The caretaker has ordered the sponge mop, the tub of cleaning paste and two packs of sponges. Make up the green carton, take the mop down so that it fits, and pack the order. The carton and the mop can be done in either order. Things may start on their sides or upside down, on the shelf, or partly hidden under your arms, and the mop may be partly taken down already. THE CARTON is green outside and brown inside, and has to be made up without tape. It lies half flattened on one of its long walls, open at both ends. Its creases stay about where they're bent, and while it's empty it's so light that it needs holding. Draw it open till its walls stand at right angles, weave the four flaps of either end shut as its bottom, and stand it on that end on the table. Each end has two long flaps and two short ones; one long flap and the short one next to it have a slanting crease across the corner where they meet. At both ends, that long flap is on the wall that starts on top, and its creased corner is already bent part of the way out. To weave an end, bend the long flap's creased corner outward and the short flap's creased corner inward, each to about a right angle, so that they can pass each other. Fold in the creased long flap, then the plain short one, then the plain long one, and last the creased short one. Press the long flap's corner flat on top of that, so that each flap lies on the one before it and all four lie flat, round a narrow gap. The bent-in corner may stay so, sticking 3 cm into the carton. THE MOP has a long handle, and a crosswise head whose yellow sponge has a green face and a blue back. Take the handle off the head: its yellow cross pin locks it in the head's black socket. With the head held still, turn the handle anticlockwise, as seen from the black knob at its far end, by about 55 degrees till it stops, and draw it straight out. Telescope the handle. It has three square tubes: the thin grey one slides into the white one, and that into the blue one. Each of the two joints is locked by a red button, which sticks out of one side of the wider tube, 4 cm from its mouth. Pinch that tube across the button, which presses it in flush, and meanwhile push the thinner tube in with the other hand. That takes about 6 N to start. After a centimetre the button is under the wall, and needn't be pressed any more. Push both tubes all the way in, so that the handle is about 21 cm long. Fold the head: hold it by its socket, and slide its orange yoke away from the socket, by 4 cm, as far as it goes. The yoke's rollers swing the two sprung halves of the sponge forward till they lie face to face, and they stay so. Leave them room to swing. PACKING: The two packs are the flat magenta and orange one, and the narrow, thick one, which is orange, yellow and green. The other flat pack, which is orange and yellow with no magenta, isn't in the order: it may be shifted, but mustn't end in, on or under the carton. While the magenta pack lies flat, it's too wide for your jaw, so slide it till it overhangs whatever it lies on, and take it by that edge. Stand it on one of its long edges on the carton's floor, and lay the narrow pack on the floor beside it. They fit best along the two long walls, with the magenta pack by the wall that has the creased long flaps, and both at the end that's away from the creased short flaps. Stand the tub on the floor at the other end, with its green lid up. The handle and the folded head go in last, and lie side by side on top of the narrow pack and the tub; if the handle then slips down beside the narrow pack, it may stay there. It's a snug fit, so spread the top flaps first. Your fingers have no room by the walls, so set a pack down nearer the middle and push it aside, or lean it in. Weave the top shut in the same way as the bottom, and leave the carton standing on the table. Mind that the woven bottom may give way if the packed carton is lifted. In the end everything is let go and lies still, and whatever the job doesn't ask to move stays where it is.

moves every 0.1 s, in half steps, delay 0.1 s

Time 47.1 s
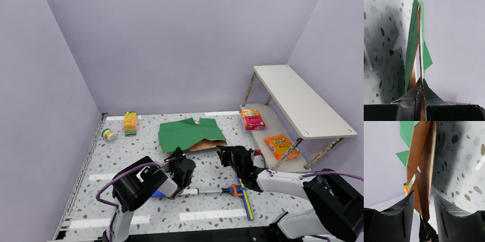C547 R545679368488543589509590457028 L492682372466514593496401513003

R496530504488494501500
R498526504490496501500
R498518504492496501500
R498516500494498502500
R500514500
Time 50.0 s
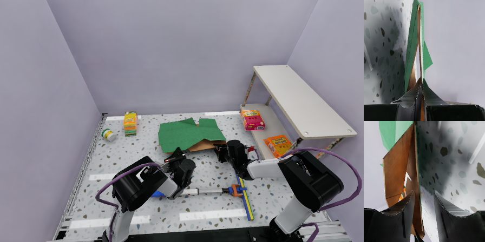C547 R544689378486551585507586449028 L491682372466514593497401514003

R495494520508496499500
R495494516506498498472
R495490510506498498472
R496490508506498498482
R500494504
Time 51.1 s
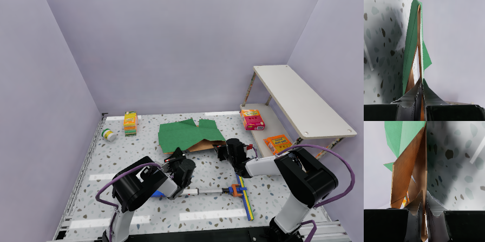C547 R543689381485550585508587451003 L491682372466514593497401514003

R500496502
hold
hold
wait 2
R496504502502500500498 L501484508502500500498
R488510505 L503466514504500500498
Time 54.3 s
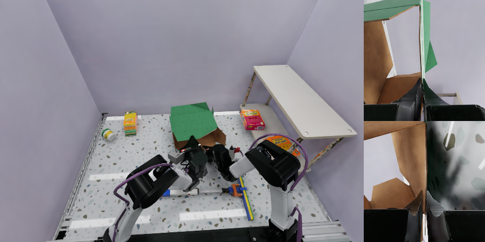C547 R531698385487542590507591459003 L510667379467499594499400499003

L500502502
hold
hold
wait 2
L506500502
L512500503
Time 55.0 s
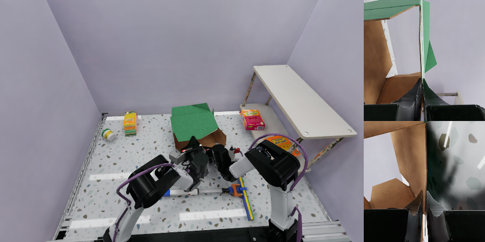C547 R531699385487542590507591458003 L510668379466499594500400499003

L516500503
L518500501
L518500501
L520500501
L516500501
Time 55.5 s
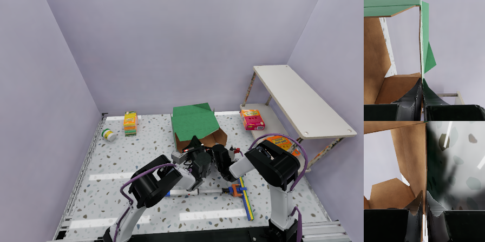C547 R531699385487542590507591458003 L513668380465499594500400499002

L512500501
L508500500
L508500500
L508500499
L508500499
L506500498
L506500498
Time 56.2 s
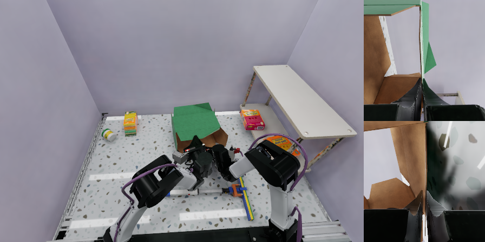C547 R531699385487542590506591458003 L513668380465499594500400499003

L506500498
L504500498
hold
hold
hold
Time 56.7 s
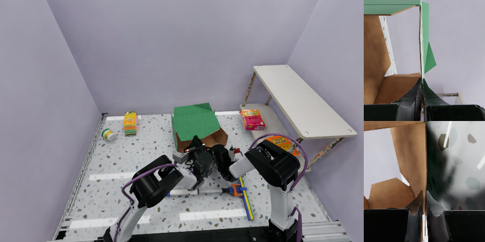C547 R531699385487543589507590458003 L514668380465499593500400499003

hold
L502498500502502500520
L502498500502502500520
L502498500502502500517
L498504504
L494508508498500506500
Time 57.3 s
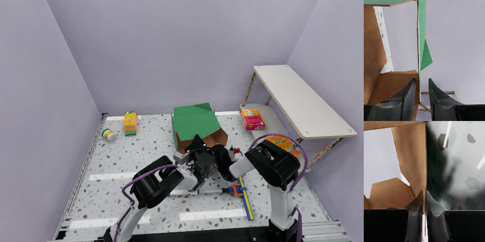C547 R531699385487543589507590458003 L515667379466498594496400497021

L494508506498500506500
L496510504496500508500
L494510504496500506500
L494510504496500506500
L494510504496498506500
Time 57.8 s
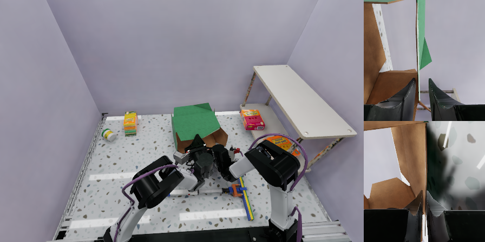C547 R531699385487543589507590458003 L516666379467498594497400497021

L494510502496498506500
L494508502498498506500
L494506502
L496504500
L496504500
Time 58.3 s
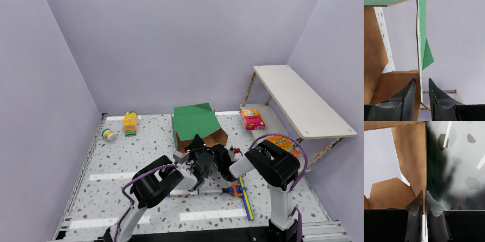C547 R531699385487543589507590458003 L515667379466499594500400498021

L498504498
hold
hold
L498504498
L498504498
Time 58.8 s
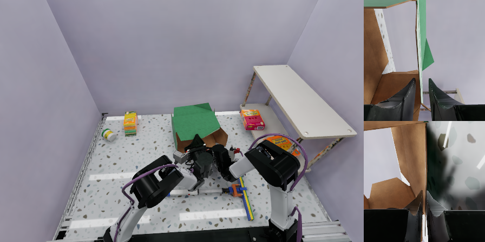C547 R531699385487543589507590458003 L515667379466498594500400498021

hold
hold
hold
hold
hold
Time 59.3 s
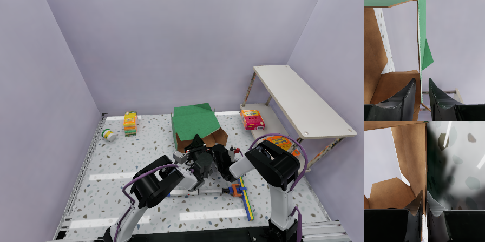C547 R531699385487543589507590458003 L515667379466498594499400498021

hold
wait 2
L490498471
L479496445
L471492418
L482466435504500492500
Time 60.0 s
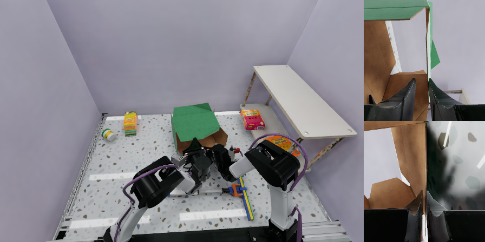C547 R531699384486543589507590458003 L511674374467500594505400502021

R504498502 L467440450507502488500
R504498502 L448428465507504486500
R504500502 L428430465505508488500
R504500502 L422430473507510488500
L423438483505514488500
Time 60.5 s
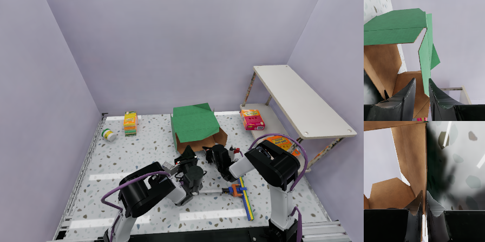C547 R531699384486543589507590458003 L500668364468501595505400503021

L423448485502518492500
L454456491505516490500
L456460493502520494500
L456468495498526496500
L432474492496530500500
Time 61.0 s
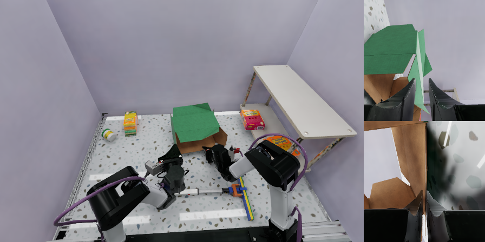C547 R531699384486543589507590458003 L486663361474502597506400503021

R504500504500486500498 L424468497494536500500
R506500506500472500498 L434474502492546501500
R502500504500468500498 L464490502492546503500
R502504504500460498498 L476504502488552507500
R492504498500450498498 L486514503485558509500
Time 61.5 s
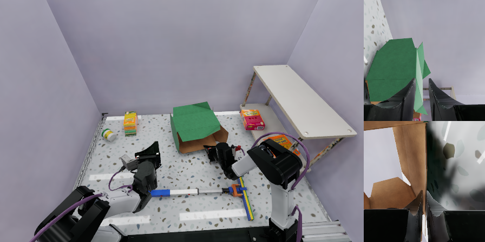C547 R533698387478542588509591459003 L467658363487504599506400505021

R486506497500440496498 L474514506483564511500
R486506499500434496498 L466506504485566511500
R480506501500430496498 L478504501485572511500
R472506502500426498498 L488498501487576511500
R470510498498424498498 L498486508491578509500
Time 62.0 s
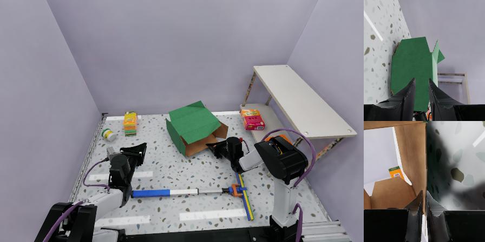C547 R535697389457541580519591463003 L452665365508517598514402516021

R472514492496424498498 L501484512493578510500
R475518488494424496498 L511498511493578512500
R477520487494424496498 L517506509493576512500
R477520483492424498498 L527514510493574512500
R479522479490426497498 L533518512493570512500
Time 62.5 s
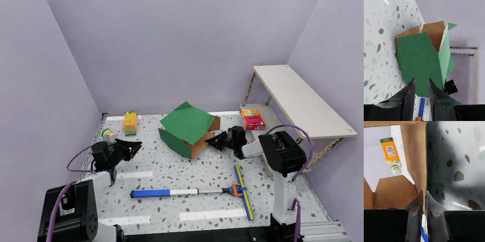C547 R533696394432540561531592475003 L447669370541528587526405519021

R484524473490430497498 L545526515493568510500
R486524469488432499498 L553534517493566510500
R488526467488438499498 L561540520493562510506
R490526465486442499498 L567540516494560508506
R494524462486456501498 L558518506498548504500
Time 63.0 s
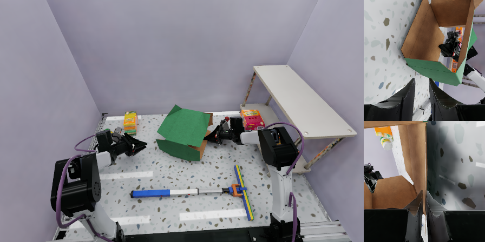C547 R531696398416541536539591488003 L452680376565540565538409517025

R497522460486460501498 L550512505500542502500
R498520462486464503498 L542506505500536502500
R498516470488466503498 L539504512500534502500
R500512474488470503498 L539502512500532500500
R502512470488474503498 L538498504500530498500
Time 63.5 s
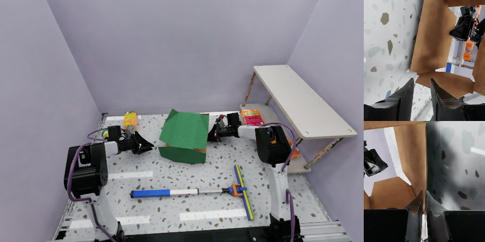C547 R530697397412543521543590494003 L459688379574546549546412513027

R502510470488478505498 L532492504500526496500
R502510470488480505498 L528488504500522494500
R502508474488480507498 L528484506500520494500
R501506476490482507498 L528482506502518494500
R499504480490478507498 L526476504502516492500
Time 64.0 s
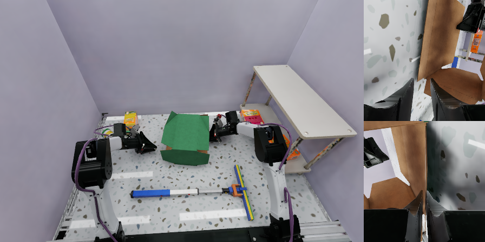C547 R529698397411544513544590497003 L462693380577550539550414511027

R499504478490474507498 L522472501504512492500
R499502482490470507498 L518468501504510492500
R499504476488468507498 L516468503505510490500
R500504468486474507498 L516466505505510490500
R502506460484482507498 L516466505505508490500
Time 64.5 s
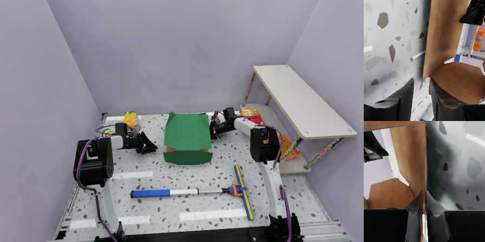C547 R529698400410544505544590503003 L463693379578550537550414510027

R503504456482488507498 L516470505504508492500
R500500462486490507498 L512482501502506494500
R500500468486492507498 L508488499
R500498470485492509498 L502494500
R498498474487494509498
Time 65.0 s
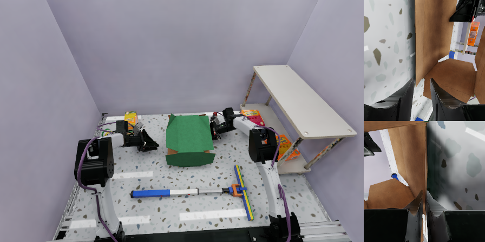C547 R530699397411545500545589504003 L466689380581546535547412506027

R497498480488496507498
R497494488490498505498
R499494492492498503498
R500494496
R500496500
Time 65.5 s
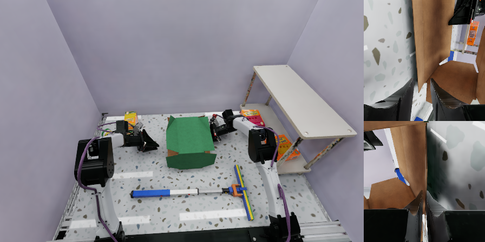C547 R529699395409542495542591500003 L466689380582546535547412507027

hold
R500498504
R500498504
R500498504
hold
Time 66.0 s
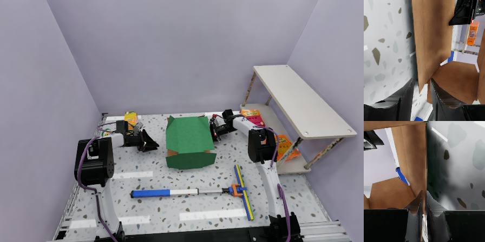C547 R529699395409541495542591499003 L466689380582546535547412507027

hold
R500500502502502500520
R500500502502502500520
R500500502502502500518
hold
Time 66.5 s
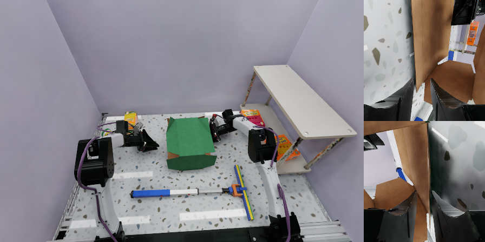C547 R529699395409541495541591500021 L466689380582546535547412507027

hold
hold
R502494500
R502490502
R502490504
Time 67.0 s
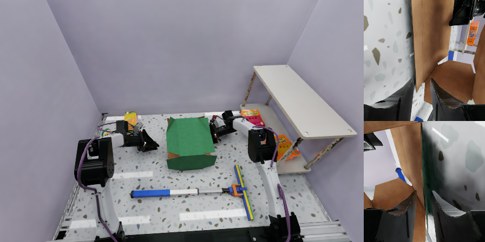C547 R529700394409541495541591498022 L466689380582546535547412507027

R502490504
R500490502
R502490502
R502490502
R502494502
hold
R502506500
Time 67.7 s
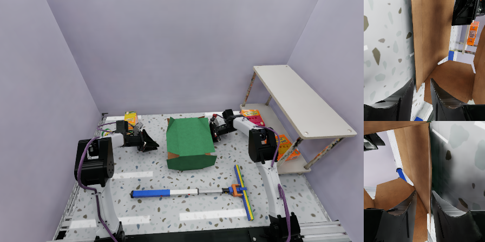C547 R529698395409541496541591500022 L466689380581546535547412507027

R500506500
R500506500
R500506500
R500506500
R500506500
R500506500
R500506500
R525492490
R549478479
R572466468
R562462472
R553444459503504510500
R540434440505510518500
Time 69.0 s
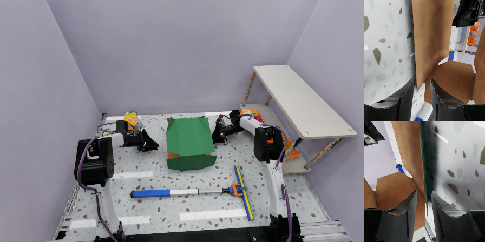C547 R539696393409542498542591498022 L466689380581547535547412507027

R533428424504516528500
R526412437514522537500
R518410463522522539500
R514418475522522539500
R503428484518518535508
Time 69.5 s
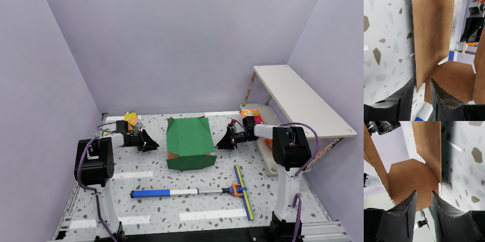C547 R546685377405531510530595491022 L466689380581547535547412507027

R497438482514514533508
R495438484514512531511
R495436482514512529506
R495434480514512527512
R493430478516512525508
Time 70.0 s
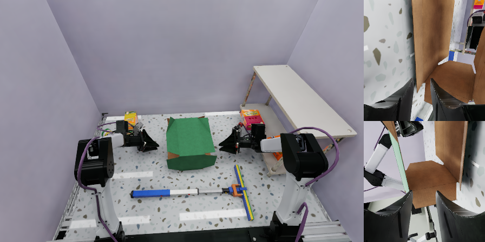C547 R546677371404514523512599491036 L466689380581547535547412507027

R492426471516514525515
R488422467516516527510
R489436477515514519507
R492450494515510513500
R494464504514506507500
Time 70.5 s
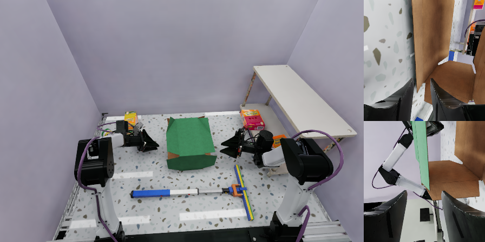C547 R546668366405501531500600494051 L466689380581547535547412507027

R494480504510504505500
R494490502506504502500
R494494502
R494498500
R494500500
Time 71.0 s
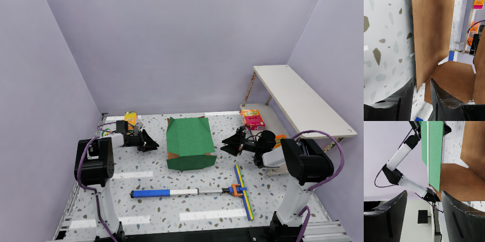C547 R546666366405499532498600498051 L466689380581547535547412507027

R496502498
hold
hold
hold
hold
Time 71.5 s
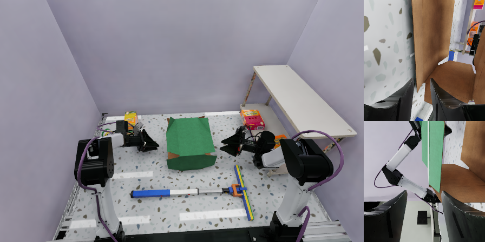C547 R545666366406498533498600499051 L466689380581547535547412507027

hold
R486518501
R470534502500496498500
R444534502
R426534503
R417522509500502498493
R423512515504504498493
R444510523504506498495
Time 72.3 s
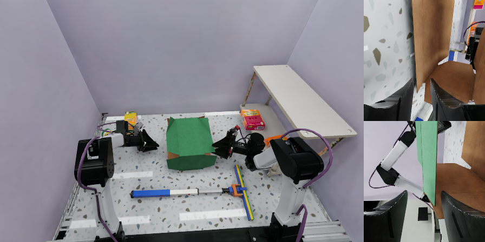C547 R533669363404499528498600497047 L466689380581547535547412507027

R456510527504508500493
R464508530504508500493
R464508526502506500495
R467504522
R471502520
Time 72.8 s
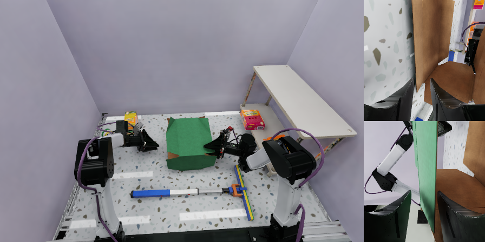C547 R524670364405500530499600497038 L466689380581547535547412507027

R477504521
R483506519
R485508519
R487508517
R489506517502500498482
